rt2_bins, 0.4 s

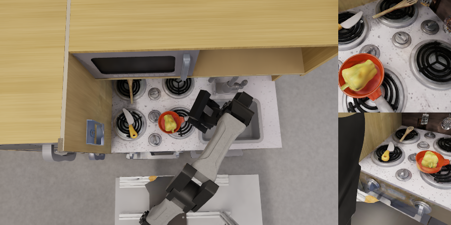R 372 -187 101, 37 61 -70, 87 -49 2, 61. Camera 225 -72 995, 18 -1 -98, -6 -100 0

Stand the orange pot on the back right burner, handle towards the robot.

0 128 128 128 127 129 128 48
